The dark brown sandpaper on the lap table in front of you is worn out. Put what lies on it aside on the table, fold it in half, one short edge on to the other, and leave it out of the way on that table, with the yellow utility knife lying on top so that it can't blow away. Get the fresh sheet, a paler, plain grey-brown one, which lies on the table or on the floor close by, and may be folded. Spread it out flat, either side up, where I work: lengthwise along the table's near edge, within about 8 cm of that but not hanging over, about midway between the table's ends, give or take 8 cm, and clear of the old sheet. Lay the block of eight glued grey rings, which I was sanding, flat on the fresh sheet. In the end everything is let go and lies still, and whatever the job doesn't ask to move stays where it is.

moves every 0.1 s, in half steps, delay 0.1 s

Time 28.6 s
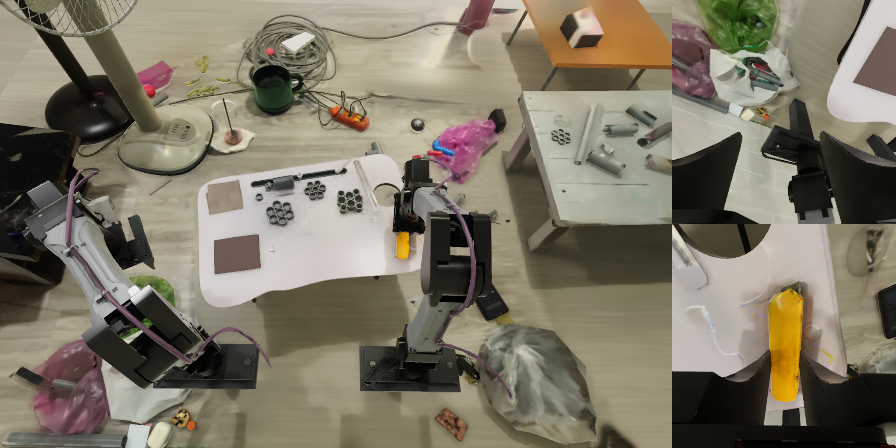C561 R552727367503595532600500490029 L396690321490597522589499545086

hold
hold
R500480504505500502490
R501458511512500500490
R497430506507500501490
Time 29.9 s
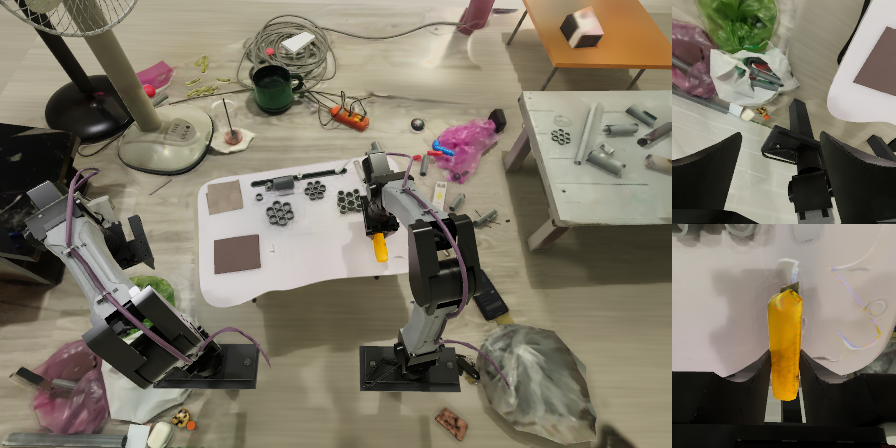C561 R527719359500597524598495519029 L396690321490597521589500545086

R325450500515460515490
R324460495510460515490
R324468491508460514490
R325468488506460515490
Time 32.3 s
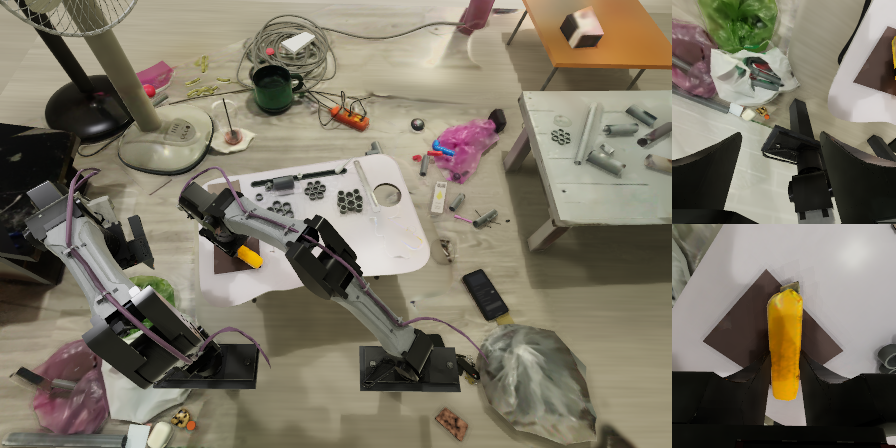C561 R441725352478595521556495583029 L396690321490597521589500545086

R487508484491494509490
R487508484491494509490
R487508484490494507490
R487508484490494507490
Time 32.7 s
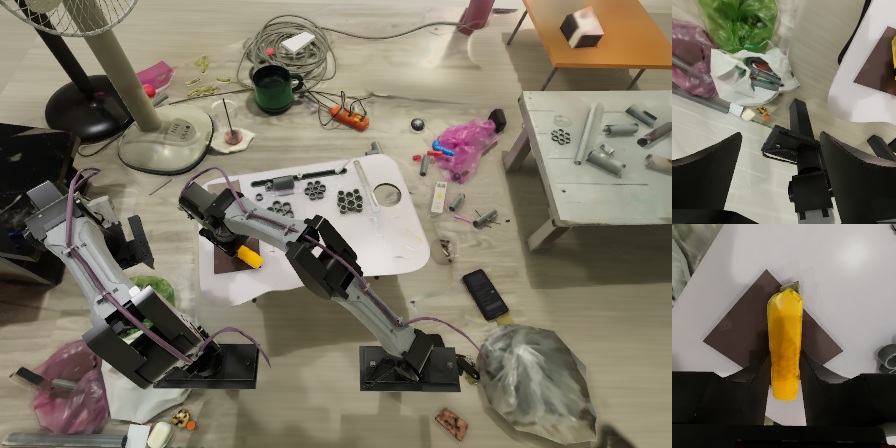C561 R441725352477595521556495583029 L396690321490597521589500545086

R487508484490494507490
R487508484490494507490
R487508484490494507490
R487508484490494507490
R487508484490494507523
R487508484490494507523
R489506483490494507516
R490502485492494507500
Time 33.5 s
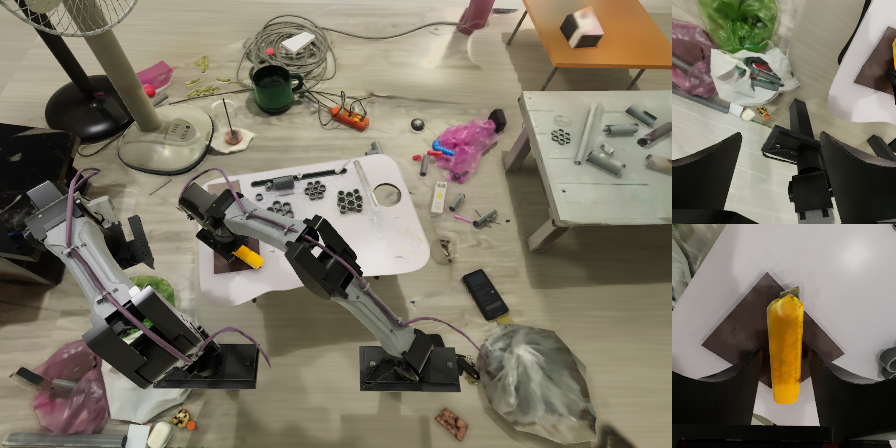C561 R441726352476595521555496583050 L396690321490597521589500545086

R491500484492496507500
R492500486494496506500
R492458489495498507500
R493414490496498509500
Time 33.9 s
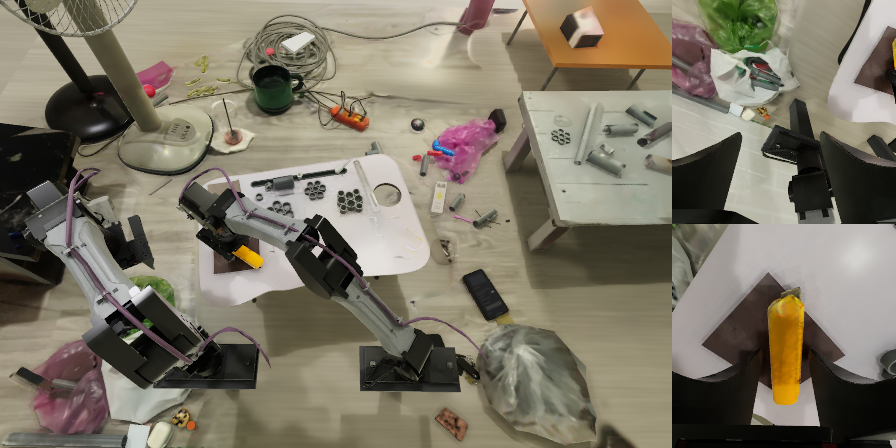C561 R442726351477596518555497584050 L396690321490597521589500545086

R504366495501500515500
R505324513512506526500
R546338525513516525500
R583356539513526525500
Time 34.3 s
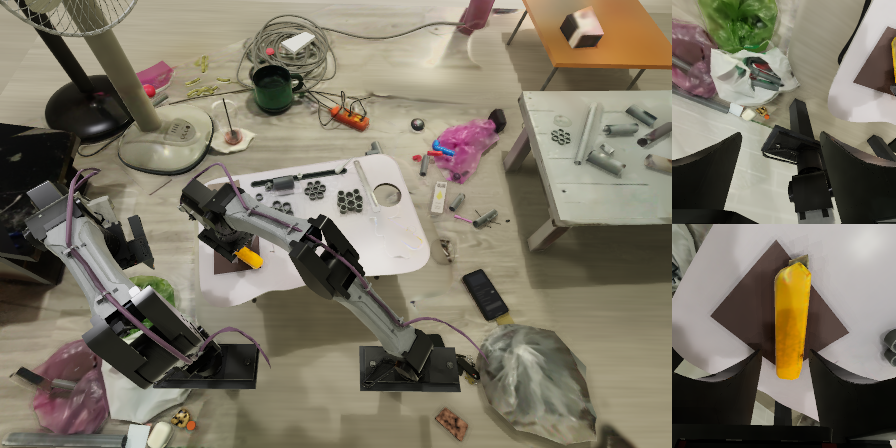C561 R447714349476596517556500583050 L396690321490597521589500545086

R625396541510534518508
R647436536505538509508
R651454530503538505508
R648452529503538505500
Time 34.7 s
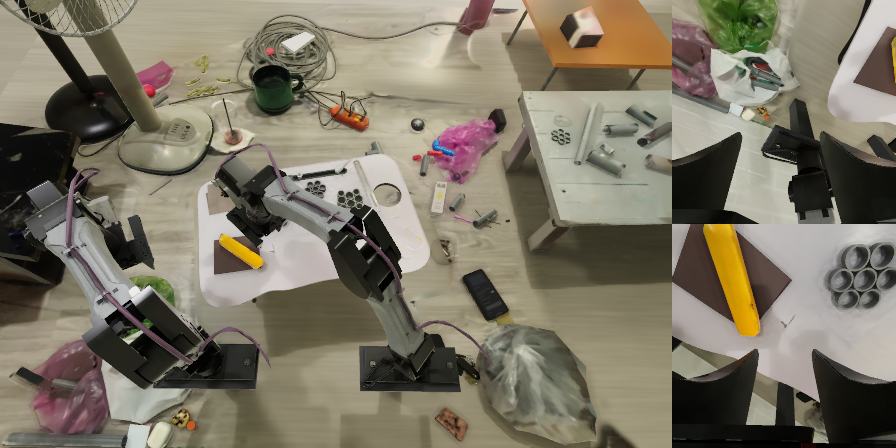C561 R473711355480596519571500570060 L396690321490597521589500545086

R645442532507538508506 L506510528501488497500
R643440533508538507500 L513518557500476496500
R643442532508536507506 L522534599495454491489
R643448532507534505500 L531548624492438486489
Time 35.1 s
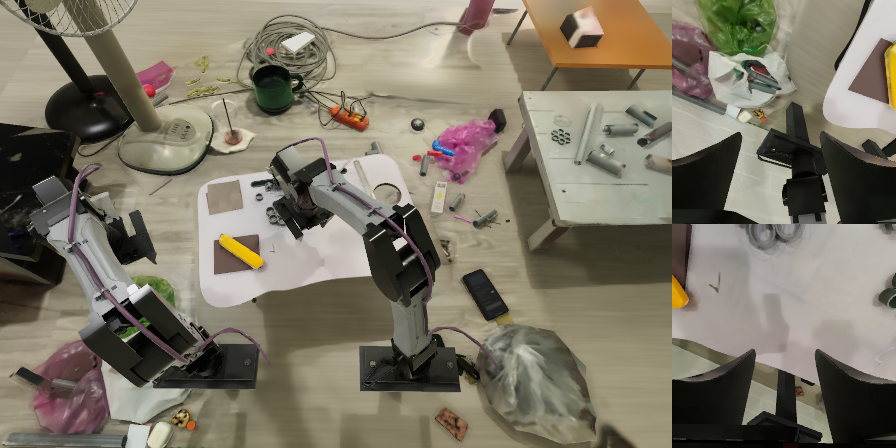C561 R498709360486597521585501553067 L398692331489597520585498553079

R646452530506532503506 L536554637491424484486
R649454526506532503500 L537554639492416486492
R648452524506530503506 L536552645493414488488
R648448524506528503500 L536554645493414488492
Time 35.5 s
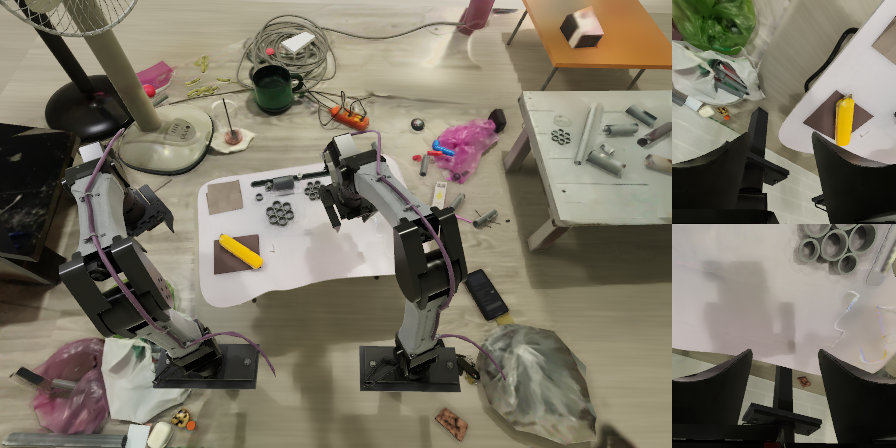C561 R521708364491597520594501535073 L403699351491599513565496576065

R646444525508528502506 L538556645493414488489
R645442528510526501500 L539560643492414489493
R644436535513526500506 L543560641491416487488
R646430546517526498500 L543564641491416487492
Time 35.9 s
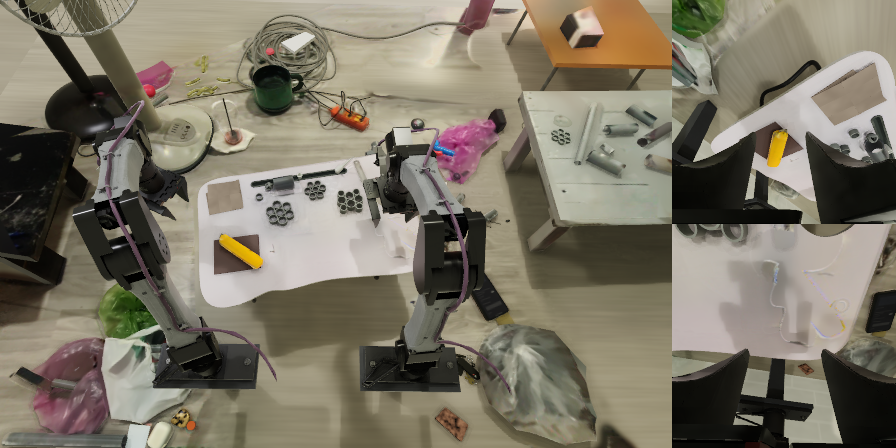C561 R550705366496598518599502514081 L408707378494600506526496597049

R645436549515526499505 L543564641491418487489
R645448544511526499500 L545566642491418487493
R620456537510522497500 L544560617493430488492
R595456532511516496500 L540556594494442489500
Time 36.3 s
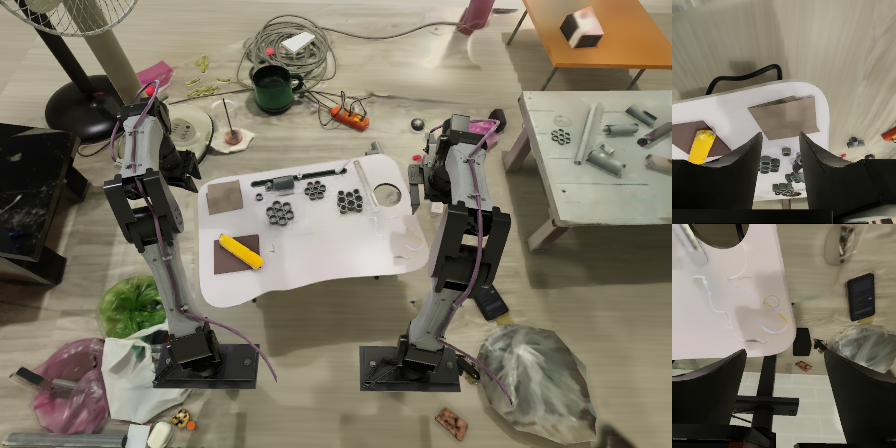C561 R572702371499598518600502496085 L412713399498600500490499599037

R552458524511506496500 L531540553495462491500
R523460522511500496500 L521532530498478496500
R509462516511498496500 L518526508495490496500
R506462515511500496500 L520526503494496497500
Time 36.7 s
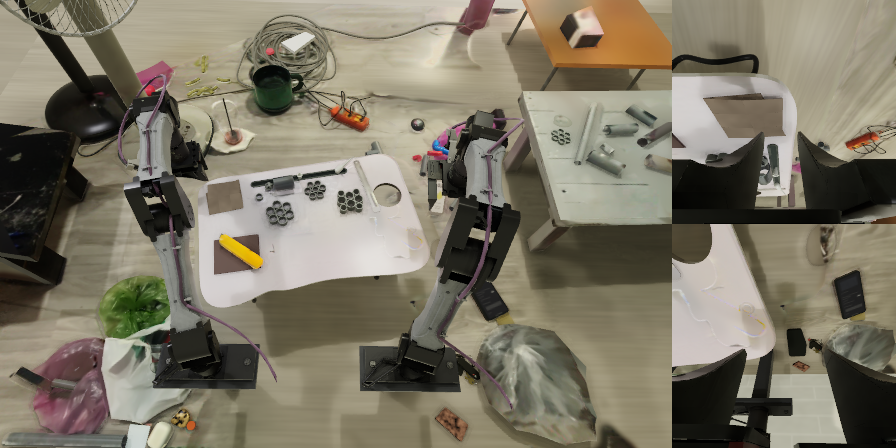C561 R576701372500598519600501495085 L413714404499600502478498597036

R506462515511500496500 L519528501494498497500
R506462515510500497500 L520534498492498498500
R504468511510500497500 L519532497492500498500
R504478507508500498500 L513524495492500498500
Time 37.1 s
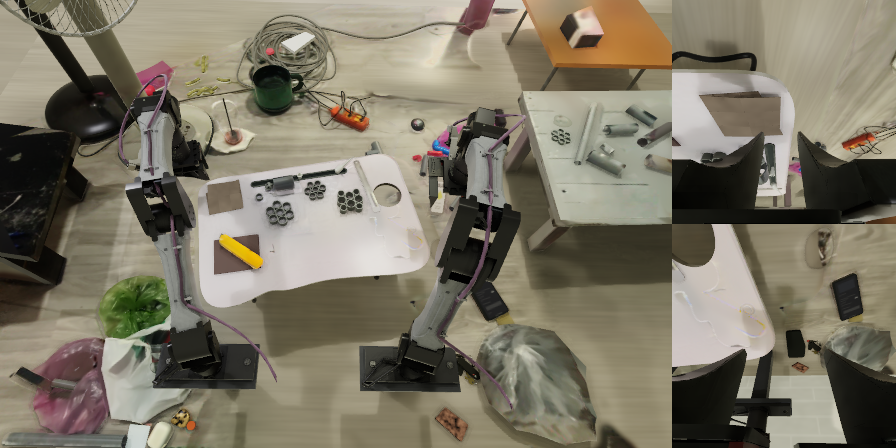C561 R577699374500598521600501495085 L415716404499600500477500597036

R503486501 L506516494
R501486502 L501508497
R501486502 L497492504
R501486502 L498486505
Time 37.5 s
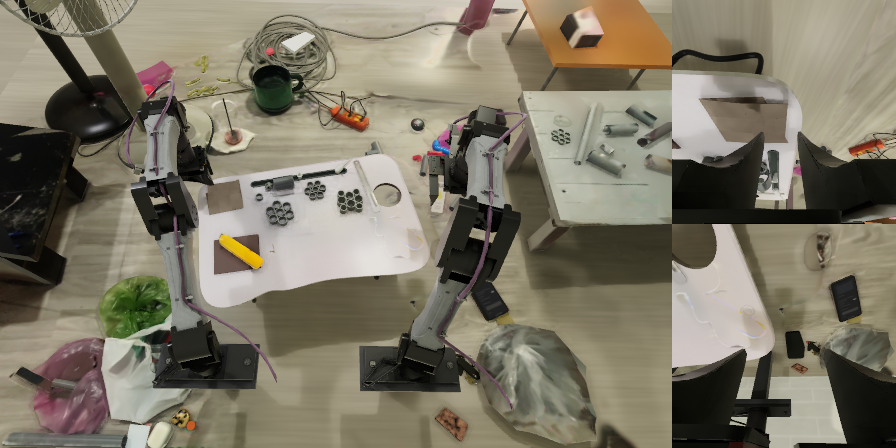C561 R577699374500598521600501495085 L416720403500600496477504597036

R501488502 L497486504
R501490502 L498486505
R501494502 L497488504
L497490504
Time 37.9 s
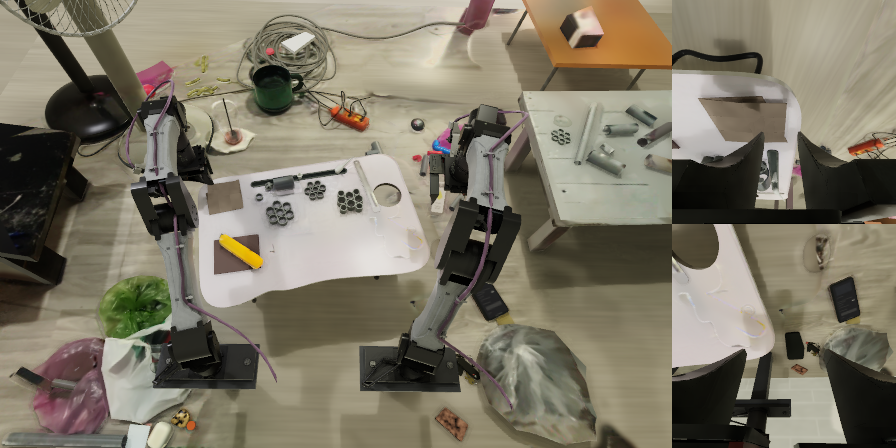C561 R577697374501597523600500495085 L416719404500600497477503597036

L498492501
L498494501
L500494500
L499496498
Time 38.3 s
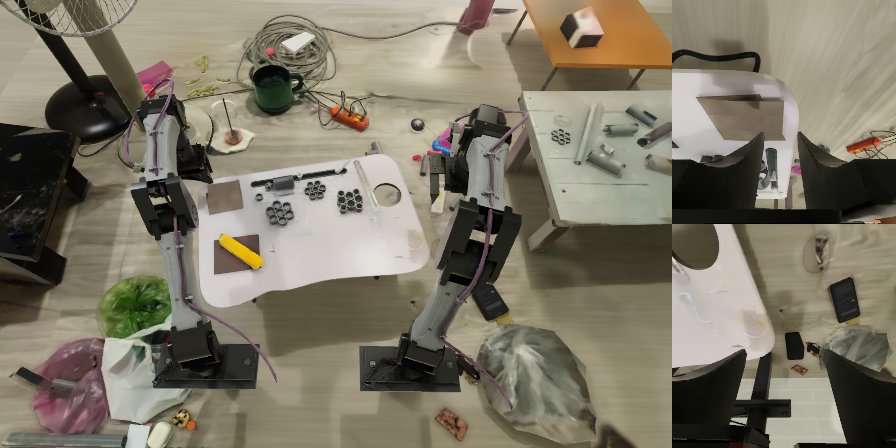C561 R577697374501597523600500495085 L416719404500600498477502597036

hold
hold
hold
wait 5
L500496500
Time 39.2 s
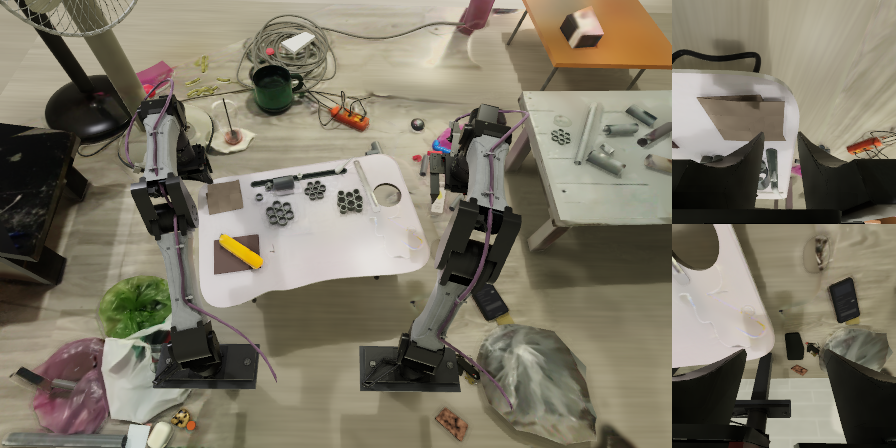C561 R577697374501597523600500495085 L416719404500600497477503597036

L500494500
L500494500
L512516500503506501500
L521538500503510501500
L520548498500508500500
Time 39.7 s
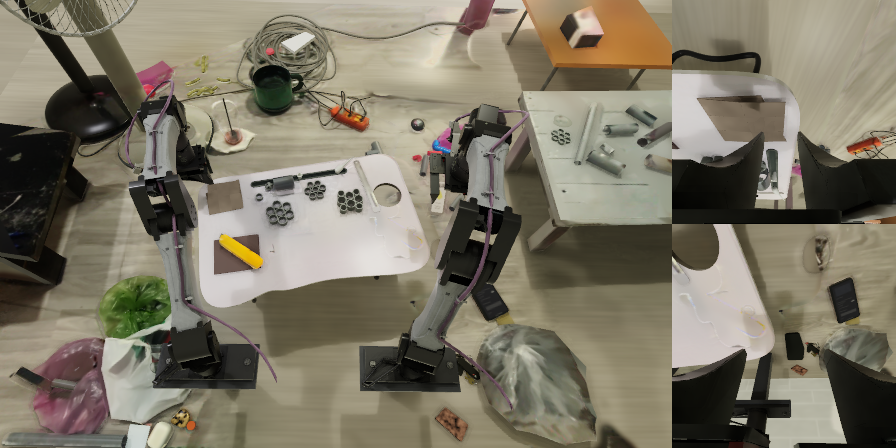C561 R577697374501597523600500495085 L416722404500600499478501597036

L519546494496508500500
L512530498497506499495
L507514501500504500495
L504506503502504499492
